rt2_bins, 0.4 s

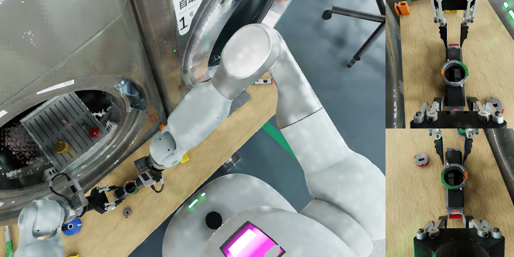R 386 81 264, 8 33 -94, 98 -21 1, 32. L 411 206 261, -10 -49 -87, -98 20 0, 45. Camera 203 13 1180, 23 -20 -95, -66 -75 0

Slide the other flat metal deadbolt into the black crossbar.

0 126 124 137 128 128 129 165 128 132 136 128 129 128 128
